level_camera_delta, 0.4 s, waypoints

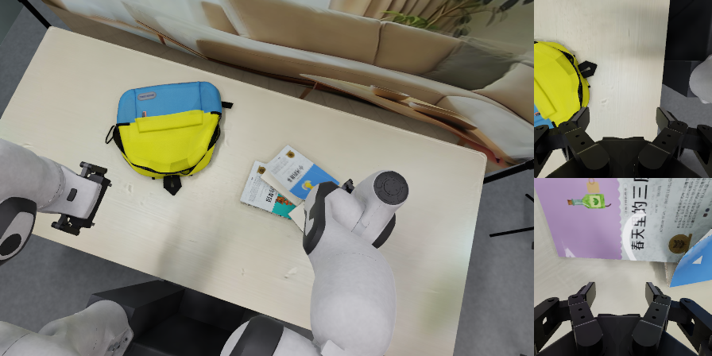R 268 936 152, 7 100 7, -63 0 78, 64. L -374 701 115, 0 100 0, -30 0 -95, 85. Camera 1003, 0 97 24, 100 0 0

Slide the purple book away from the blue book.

R497538490499503500501
